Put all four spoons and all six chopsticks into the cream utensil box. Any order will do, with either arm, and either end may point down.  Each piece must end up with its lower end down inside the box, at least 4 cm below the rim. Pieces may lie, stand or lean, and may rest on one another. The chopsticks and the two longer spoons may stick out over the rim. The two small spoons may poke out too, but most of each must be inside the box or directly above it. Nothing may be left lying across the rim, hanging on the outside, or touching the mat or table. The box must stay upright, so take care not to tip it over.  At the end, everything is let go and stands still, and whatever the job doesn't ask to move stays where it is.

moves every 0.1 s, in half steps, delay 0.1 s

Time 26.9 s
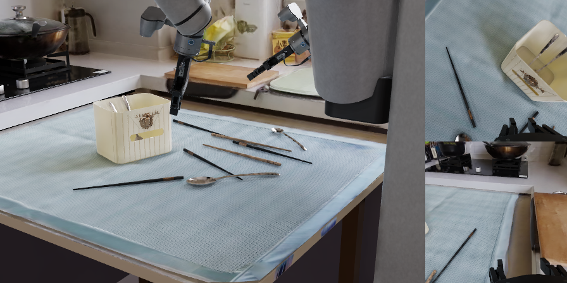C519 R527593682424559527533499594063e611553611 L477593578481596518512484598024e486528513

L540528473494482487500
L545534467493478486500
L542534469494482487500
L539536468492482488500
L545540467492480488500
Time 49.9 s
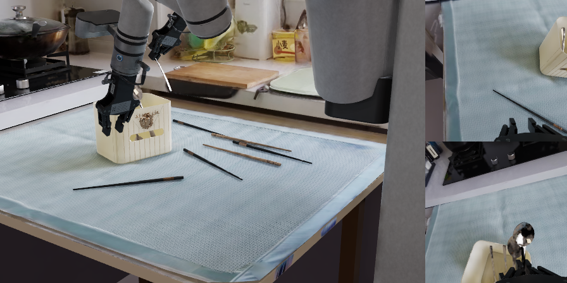C519 R458570622440579515555527579006e553520630 L446591537474593527571500570024e494521469

R427512472516490516495
R456506479510494510495
R471526479510494508495e491496487
R464544476514494510495e491502480
R465550473515492511495
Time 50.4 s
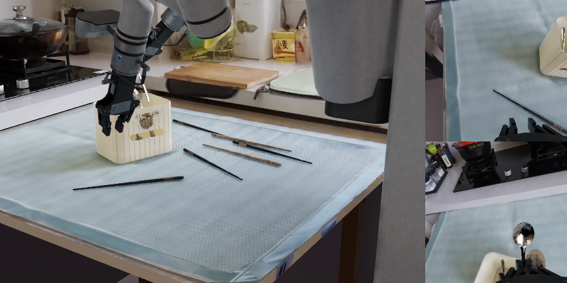C519 R445576618432570521549522584005e550521623 L446591537474593527571500570024e494521469

R478554469513492513495
R494562470511494509495
R503562476509496506495e504516481
R501548477508494504495e498504487
R500524486507494503495
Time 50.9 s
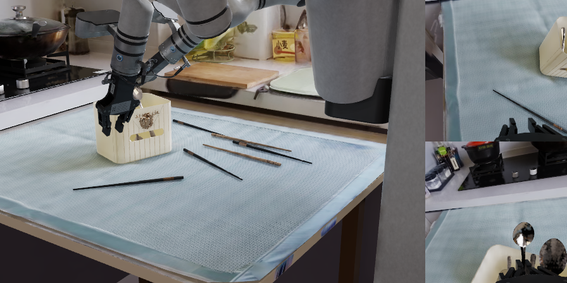C519 R443589612426562524544518588005e550525617 L446591537474593527571500570024e494521469

R502518489
R505522489
R508526490e495492496
R505520489e490486500
R501512494
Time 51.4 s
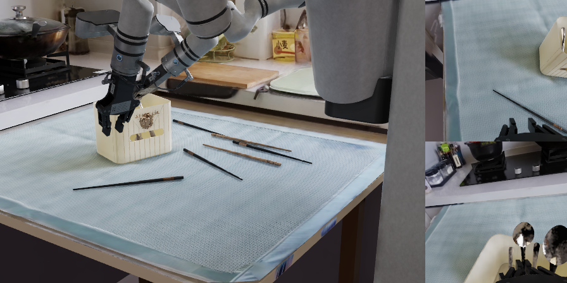C519 R444594610425562524543517589005e550526615 L446591537474593527571500570024e494521469

R501512497
R503514493
R506516491e492490496
R505512494e490482500
R499500498503498501515
